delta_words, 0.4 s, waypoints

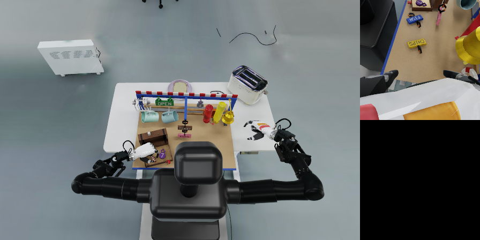R 392 1038 528, -71 70 -2, -15 -12 98, 70, tips -46 103 190, -50 195 197, -51 123 149, -71 125 142, -93 128 136. L -152 1211 424, 58 72 -37, 64 -13 76, 24, tips -1 137 170, 5 186 183, 17 140 131, 32 150 122, 53 158 115. Camera 1299, 0 86 51, 100 0 0

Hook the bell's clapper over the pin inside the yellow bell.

R right 0 open 6t500500500i500500500 L left 37 down 44 away 32 tipaway 12 cw 14 tipleft 21 open 5t500501500i500500500l500500500
